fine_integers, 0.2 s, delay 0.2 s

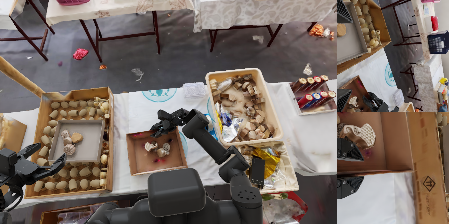R 435 100 61, -15 75 -65, 99 9 -13, 29. L 267 435 434, 75 -31 -58, -39 -92 -1, 108. Camera 56 3 1185, 41 0 -91, -4 -100 -2
43503,9998,6065,-16343,-16956,-6155,2852,26746,43486,43385,25961,-5264,13406,10800

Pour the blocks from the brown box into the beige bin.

43500,9947,5515,-16361,-16923,-6086,0,26746,43486,43385,25961,-5264,13406,10800
